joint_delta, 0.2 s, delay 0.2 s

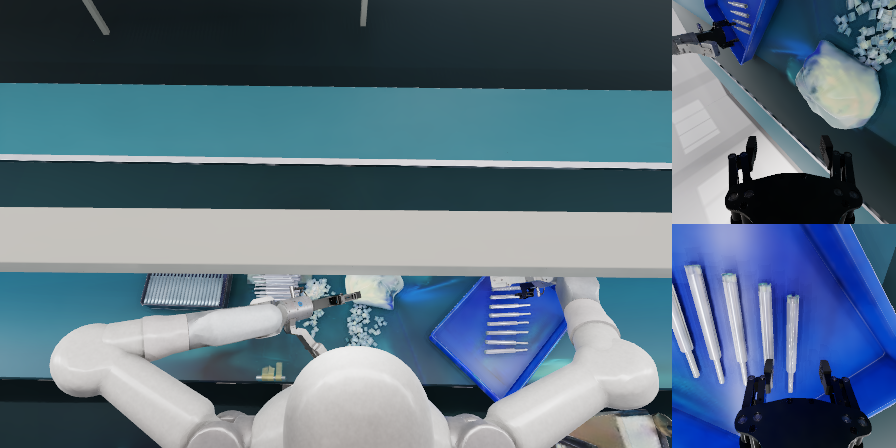R joints -80 119 33 -58 22 -18 45, 425 -569 47, 14 1 -99, 99 5 14, 50. L joints 75 123 -53 -132 28 3 -13, 336 -5 229, 34 -77 -54, 13 61 -78, 68. Camera 67 26 1244, 43 0 -90, 1 -100 0

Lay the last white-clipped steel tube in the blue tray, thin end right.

R544479495475486506524519 L500500500500500500500501
